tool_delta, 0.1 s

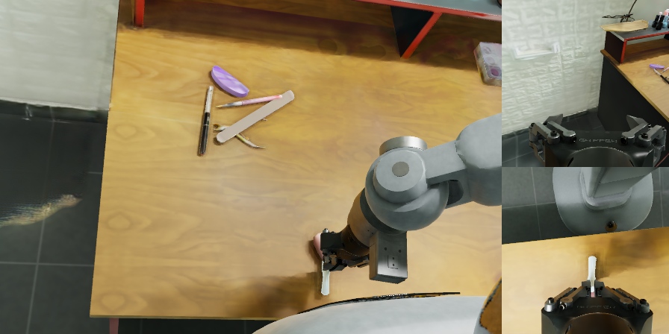R 315 830 272, 0 100 -3, -100 1 9, 6. L -422 566 246, 31 57 76, 93 -1 -37, 102. Camera 849, 20 86 46, 98 -22 0

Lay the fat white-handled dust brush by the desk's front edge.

R500501501500500499514
